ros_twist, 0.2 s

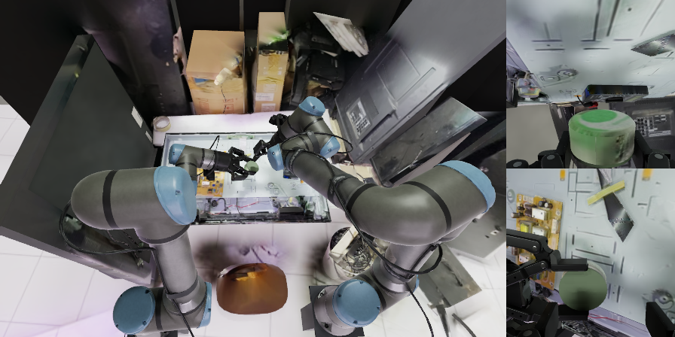R 514 -74 196, -7 47 -88, 11 -87 -47, 76. L 509 -31 161, 11 -87 -47, 99 10 6, 54. Camera -88 6 1106, 53 -4 -85, -3 -100 2

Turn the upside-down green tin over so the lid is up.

right_twist: {linear: {x: 0.000, y: -0.005, z: 0.000}, angular: {x: 0.00, y: 0.00, z: 0.00}}
right_gripper: {position: 0.076}
left_twist: {linear: {x: 0.001, y: 0.000, z: -0.001}, angular: {x: 0.20, y: -1.55, z: -0.85}}
left_gripper: {position: 0.014}
